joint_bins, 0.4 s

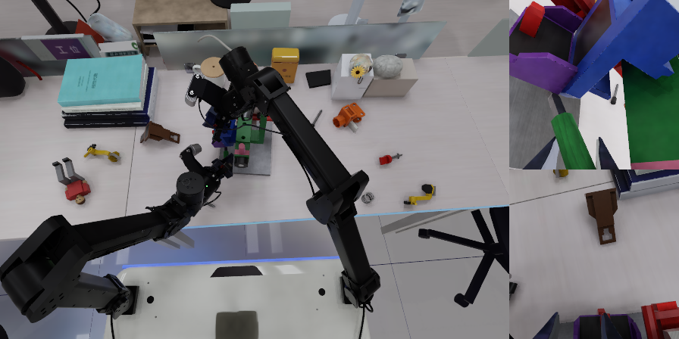R joints 36 133 144 -67 -28 -33, 420 69 215, 14 66 -74, 97 -25 -4, 29. L joints -41 95 36 43 -12 -62, 351 25 122, 82 -49 -30, -5 -58 81, 26. Camera 32 -29 793, 39 -3 -92, -4 -100 1

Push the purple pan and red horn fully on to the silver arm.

128 128 129 128 128 128 81 128 128 128 128 128 128 69
